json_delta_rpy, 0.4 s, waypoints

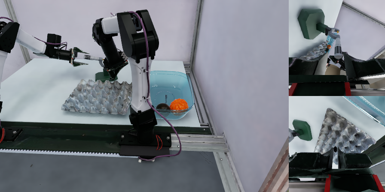R 272 -141 134, 31 -20 -93, -88 -43 -20, 12. L 466 45 139, 28 -92 -26, 36 -15 92, 52. Camera -552 -333 565, 84 5 -55, 5 -100 0

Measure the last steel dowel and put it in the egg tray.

{"right": {"position": {"x": -108.8, "y": -47.7, "z": -25.7}, "rotation": {"roll": -10.7, "pitch": 7.6, "yaw": 2.8}, "grip": 0.00}, "left": {"position": {"x": -11.8, "y": 33.6, "z": 15.3}, "rotation": {"roll": 0.2, "pitch": -1.4, "yaw": -0.4}, "grip": 0.62}}
